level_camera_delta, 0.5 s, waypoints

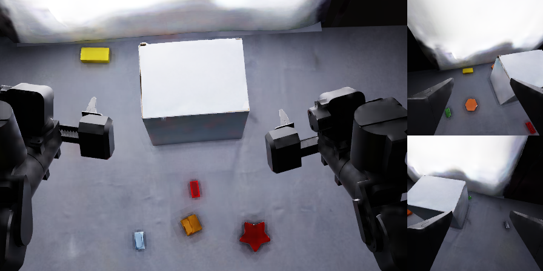R 161 634 235, -23 58 78, 96 0 28, 86. L -208 627 244, 11 55 83, 99 0 -14, 85. Camera 893, 0 96 29, 100 0 0

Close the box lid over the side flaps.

done
